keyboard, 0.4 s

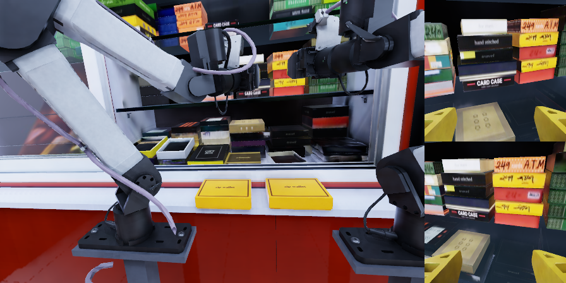R 247 -60 559, -10 -4 99, 100 0 10, 55. L 85 -52 606, 43 -12 89, 90 2 -43, 62. Camera 14, -2 21 98, 100 8 0

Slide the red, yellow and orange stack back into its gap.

esc
